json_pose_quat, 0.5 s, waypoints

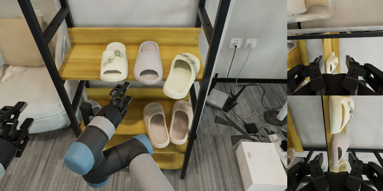R 671 72 869, 93 -36 -6, 7 0 100, 57. L 498 325 953, 99 -4 -15, 15 -3 99, 51. Camera 151 -9 1401, 69 3 -72, 4 -100 -1
{"right": {"position": [0.671, 0.072, 0.869], "rotation": [0.568, 0.596, 0.420, 0.382], "gripper": 0.057}, "left": {"position": [0.498, 0.325, 0.953], "rotation": [0.462, 0.553, 0.520, 0.458], "gripper": 0.051}}

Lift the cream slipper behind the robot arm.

{"right": {"position": [0.643, -0.058, 0.869], "rotation": [0.612, 0.638, 0.344, 0.317]}, "left": {"position": [0.498, 0.332, 0.955], "rotation": [0.461, 0.545, 0.525, 0.464]}}
